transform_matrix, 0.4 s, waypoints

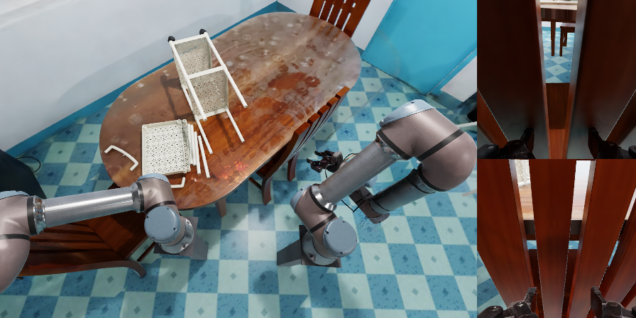R 455 -326 -40, 59 63 -50, 73 -68 -1, 64. L -54 915 -86, 68 -46 -58, -55 -83 1, 64. Camera -146 44 1021, 46 2 -89, 7 -100 2
right matrix: 0.348 0.732 0.586 0.455 0.365 -0.681 0.635 -0.326 0.864 -0.007 -0.504 -0.040; gripper: 0.064
left matrix: 0.484 -0.552 0.679 -0.054 -0.312 -0.834 -0.455 0.915 0.817 0.008 -0.576 -0.086; gripper: 0.064

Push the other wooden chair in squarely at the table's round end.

right matrix: 0.348 0.732 0.586 0.455 0.365 -0.682 0.634 -0.326 0.864 -0.007 -0.504 -0.040; gripper: 0.063
left matrix: 0.480 -0.561 0.674 -0.029 -0.319 -0.827 -0.462 0.905 0.817 0.007 -0.576 -0.083; gripper: 0.063
